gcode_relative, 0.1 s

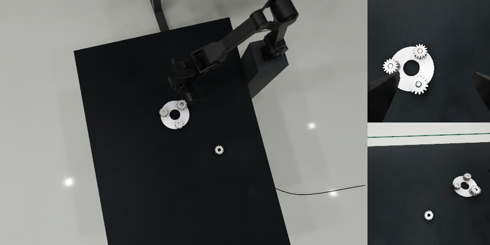R 439 81 183, 53 10 -84, 18 -98 0, 86. Camera 485 378 1185, -4 -15 -99, -97 23 0

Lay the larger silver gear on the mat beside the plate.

G91 G1 X-5.5 Y5.7 Z-25.8 A-0.4 B1.7 C1.1 S85.7
